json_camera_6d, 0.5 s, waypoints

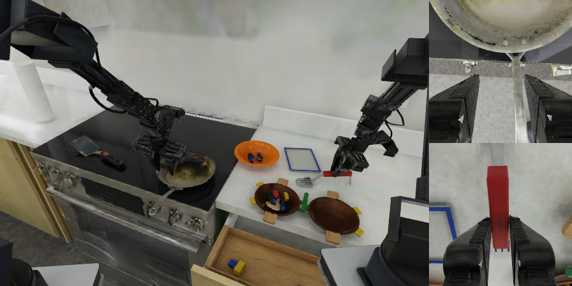R 400 98 846, -21 81 55, -5 55 -83, 16. L -147 81 758, 5 68 74, 94 22 -27, 42. Camera 596, 0 -84 -54
{"right": {"position": [0.400, 0.098, 0.846], "rotation": [0.975, 0.206, 0.076, -0.052, 0.553, -0.831], "gripper": 0.016}, "left": {"position": [-0.147, 0.081, 0.758], "rotation": [0.347, -0.703, 0.621, 0.937, 0.224, -0.269], "gripper": 0.042}}

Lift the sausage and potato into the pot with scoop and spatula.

{"right": {"position": [0.399, 0.099, 0.846], "rotation": [0.975, 0.207, 0.076, -0.052, 0.553, -0.832], "gripper": 0.000}, "left": {"position": [-0.137, 0.080, 0.748], "rotation": [0.270, -0.733, 0.625, 0.960, 0.152, -0.236], "gripper": 0.043}}
